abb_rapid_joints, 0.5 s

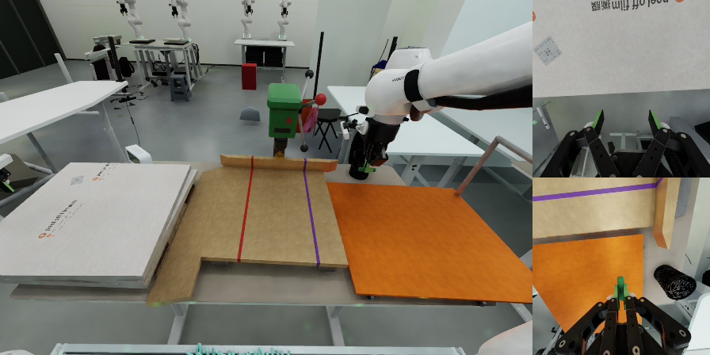R joints 11 -2 -5 -120 -1 118 -78, 529 -348 153, 0 0 -100, 100 -4 0, 14. L joints -40 4 84 -124 -9 121 144, 391 754 103, 0 -10 -99, -100 4 0, 82. Camera -72 8 576, 79 -3 -62, -1 -100 3
T_ROB_R: MoveAbsJ [11.3,-1.9,-4.6,-120.3,-1.1,117.5,-78.0], vmax, fine, tool0;
T_ROB_R: g_MoveTo 13.7;
T_ROB_L: MoveAbsJ [-40.5,3.7,83.9,-124.1,-9.3,120.8,143.5], vmax, fine, tool0;
T_ROB_L: g_MoveTo 82.0;

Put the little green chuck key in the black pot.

T_ROB_R: MoveAbsJ [7.5,20.9,-7.9,-90.4,2.4,109.8,-68.3], vmax, fine, tool0;
T_ROB_R: g_MoveTo 0.2;
